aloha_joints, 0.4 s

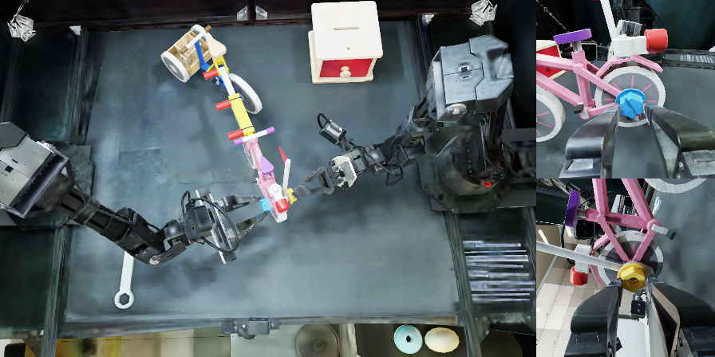R joints -5 23 65 -23 -90 78, -64 -84 100, -33 95 1, 19 8 -98, 22. L joints -32 29 36 -55 -75 21, -92 -11 103, 34 -94 -2, -94 -34 0, 23. Camera -290 -27 914, 30 0 -95, -3 -100 -1
[-0.551, 0.498, 0.628, -0.966, -1.301, 0.372, 0.39, -0.084, 0.409, 1.143, -0.399, -1.577, 1.364, 0.38]

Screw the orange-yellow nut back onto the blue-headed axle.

[-0.553, 0.509, 0.615, -0.973, -1.297, 0.695, 0.00, -0.074, 0.420, 1.129, -0.394, -1.575, 1.870, 0.00]
